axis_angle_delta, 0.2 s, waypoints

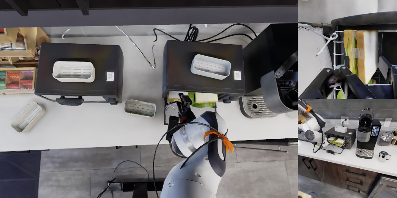R 635 -163 117, 81 15 -57, 58 -3 81, 53. Camera 452 9 963, 21 -3 -98, 0 -100 3

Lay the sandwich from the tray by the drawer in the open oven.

position: -2.8 0.6 0.4; rotation: 0.23 0.87 0.43 2.1; gripper: 5.3
